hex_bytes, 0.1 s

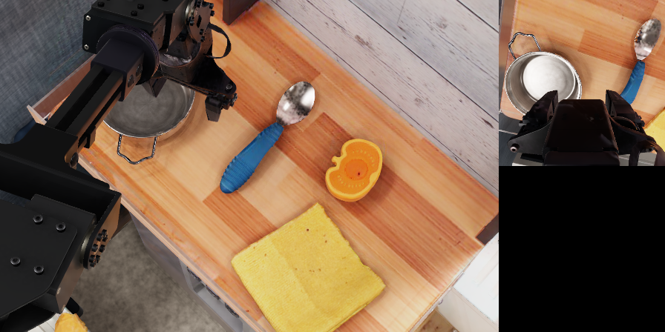R -58 700 322, 2 100 2, 90 -1 -43, 53. Camera 771, 0 94 34, 100 0 0

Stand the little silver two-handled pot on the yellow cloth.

7FE80180E8037F6802000
